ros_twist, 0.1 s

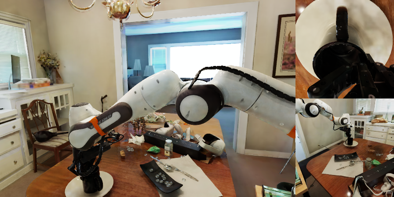R 800 77 97, 9 -3 -100, 15 99 -1, 9. Camera 223 552 592, 45 -87 -19, -89 -46 -1

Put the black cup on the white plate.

twist: {linear: {x: 0.000, y: 0.000, z: 0.000}, angular: {x: 0.05, y: 0.04, z: 0.00}}
gripper: {position: 0.000}
